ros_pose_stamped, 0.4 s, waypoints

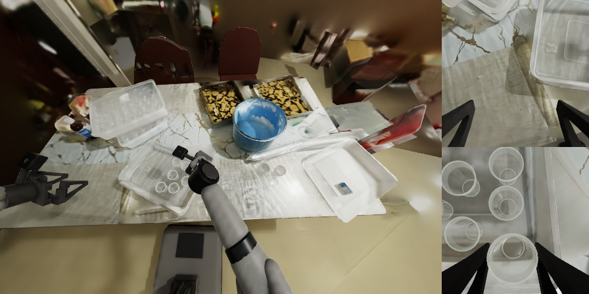R 539 -118 88, 19 42 -89, 91 -42 0, 47. L 452 285 187, 51 -14 -85, -26 -97 0, 89. Base. Camera 371 -246 621, 45 3 -89, 2 -100 -2
right_pose: {position: {x: 0.5394, y: -0.1180, z: 0.0875}, orientation: {x: -0.819, y: -0.523, z: -0.199, w: 0.128}}
right_gripper: {position: 0.0469}
left_pose: {position: {x: 0.4516, y: 0.2846, z: 0.1867}, orientation: {x: 0.952, y: -0.126, z: 0.275, w: 0.039}}
left_gripper: {position: 0.0893}
base: {forward: 0.0000, left: 0.0000, turn_left: 0.000}

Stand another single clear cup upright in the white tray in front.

right_pose: {position: {x: 0.5391, y: -0.1194, z: 0.0594}, orientation: {x: -0.820, y: -0.521, z: -0.196, w: 0.132}}
right_gripper: {position: 0.0450}
left_pose: {position: {x: 0.4519, y: 0.2838, z: 0.1868}, orientation: {x: 0.952, y: -0.128, z: 0.275, w: 0.042}}
base: {forward: 0.0000, left: 0.0000, turn_left: -0.001}
